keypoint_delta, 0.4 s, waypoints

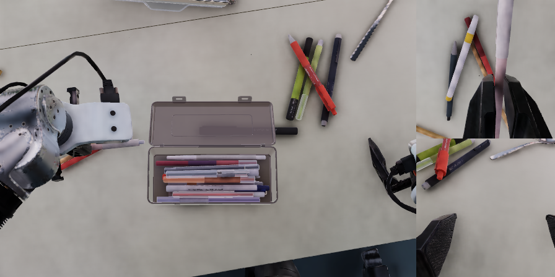R 282 809 177, -26 44 86, 92 -15 36, 82. L -165 755 148, 16 99 -1, 12 -3 -99, 9. Camera 844, 0 98 21, 100 0 0

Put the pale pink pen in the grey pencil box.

R500500500496500498504499502 L629502476486499490491501473
